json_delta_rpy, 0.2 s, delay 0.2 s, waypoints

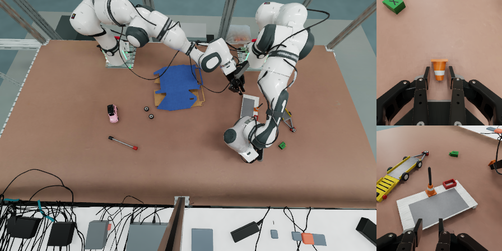R 330 369 114, 49 60 -63, 78 -63 0, 28. L 719 447 14, 15 65 -75, 97 -23 0, 36. Camera 839 28 932, -32 0 -95, -2 100 1

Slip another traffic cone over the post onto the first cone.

{"right": {"position": {"x": 0.4, "y": 0.3, "z": -0.4}, "rotation": {"roll": 0.3, "pitch": 0.1, "yaw": -0.2}}, "left": {"position": {"x": -2.7, "y": 1.4, "z": 1.2}, "rotation": {"roll": 0.4, "pitch": 0.5, "yaw": -0.3}, "grip": 0.34}}
